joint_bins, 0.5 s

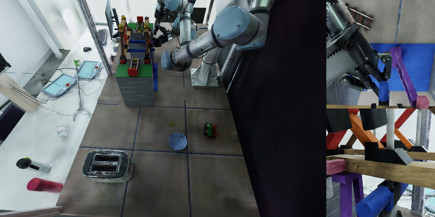R joints 25 -50 111 -224 -56 208, 549 -71 297, 83 53 -18, 54 -84 -1, 20. L joints -37 -167 -94 -55 -100 -250, 499 -67 421, 28 1 -96, -7 100 -1, 31. Camera 384 1118 1019, 2 -57 -82, -100 -5 1

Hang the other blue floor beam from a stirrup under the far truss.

129 130 131 122 127 128 0 128 128 128 128 128 128 92
